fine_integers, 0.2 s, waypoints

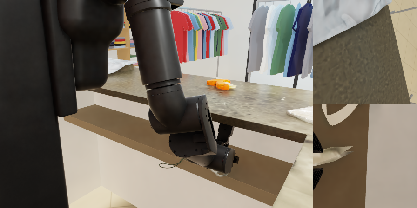R 504 -258 32, 88 8 -47, 9 -100 -1, 20. L 267 446 476, 76 -29 -59, -37 -93 -2, 105. Camera -406 -595 554, 74 60 -30, 63 -78 0
50448,-25801,3190,-26481,-1155,-15883,1968,26650,44587,47587,26229,-5147,13397,10520

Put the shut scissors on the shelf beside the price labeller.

53697,-25510,2960,-26469,-1146,-15894,0,26651,44587,47587,26229,-5147,13398,10520
